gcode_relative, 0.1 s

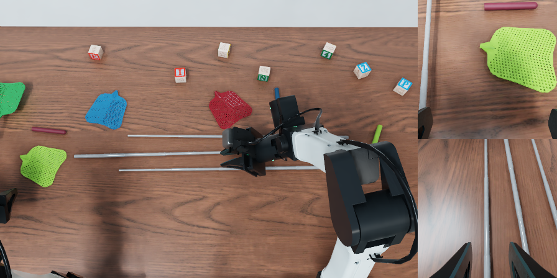R 316 -40 68, 0 84 -55, 100 1 0, 30. L 234 498 76, 73 -10 -68, -14 -99 -1, 90. Camera 3 -16 893, 41 2 -91, 1 -100 -2

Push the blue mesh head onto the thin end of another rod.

T1 G91 G1 X0.3 Y0.3 Z0.4 A0.0 B0.0 C0.0 S29.6
T2 G91 G1 X13.1 Y-10.4 Z0.6 A0.4 B1.7 C-0.6 S90.9
